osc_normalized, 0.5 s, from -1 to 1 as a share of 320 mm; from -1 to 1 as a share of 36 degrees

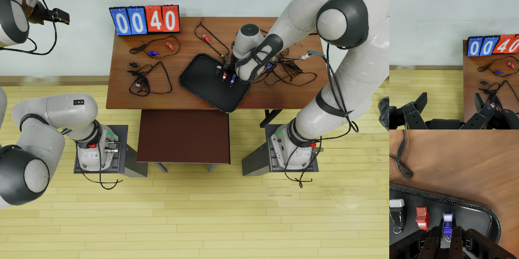R 337 -210 25, 0 -1 -100, -35 -94 1, 17. L 347 515 399, 47 1 -88, 1 -100 -1, 89. Camera -275 14 1048, 30 -1 -95, -1 -100 1

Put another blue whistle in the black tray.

[-0.001, -0.001, 0.005, 0.006, -0.004, 0.011, 0.31, 0.000, 0.000, 0.000, 0.000, 0.000, 0.000, -1.00]
